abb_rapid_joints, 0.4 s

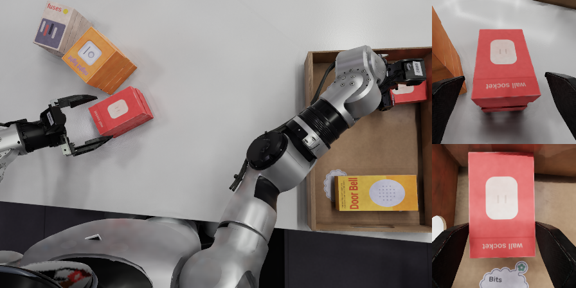R joints -52 -25 -64 46 17 48 -62, 297 -413 40, 2 -49 -87, -100 -9 3, 58. L joints 0 60 -23 -10 -38 7 -46, 244 112 70, 33 -82 -47, -92 -40 5, 77. Camera 147 -198 740, 7 13 -99, 1 -99 -13
T_ROB_R: MoveAbsJ [-52.3,-25.1,-64.1,46.4,16.6,47.7,-61.6], vmax, fine, tool0;
T_ROB_R: g_MoveTo 57.7;
T_ROB_L: MoveAbsJ [0.0,60.4,-23.0,-9.7,-38.5,6.8,-45.8], vmax, fine, tool0;
T_ROB_L: g_MoveTo 76.6;

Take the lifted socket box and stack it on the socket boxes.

T_ROB_R: MoveAbsJ [-56.2,-18.8,-65.0,13.8,22.8,73.0,-68.3], vmax, fine, tool0;
T_ROB_R: g_MoveTo 39.7;
T_ROB_L: MoveAbsJ [-11.2,70.4,-16.1,-28.2,-51.4,26.7,-39.0], vmax, fine, tool0;
T_ROB_L: g_MoveTo 77.8;
